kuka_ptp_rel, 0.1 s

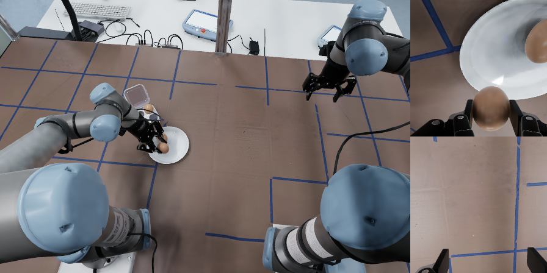R joints 80 -86 91 -90 -95 -8, 515 -354 285, -11 -5 -99, -4 -100 6, 88. L joints -75 -87 -131 -68 63 -55, 367 212 97, -14 -51 -85, 96 -26 0, 43. Camera -18 12 933, 47 3 -88, 9 -100 1

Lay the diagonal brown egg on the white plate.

L: PTP_REL {A1 0.00, A2 -0.50, A3 -0.31, A4 0.80, A5 0.00, A6 -0.01}
L: GRIP(26.1)
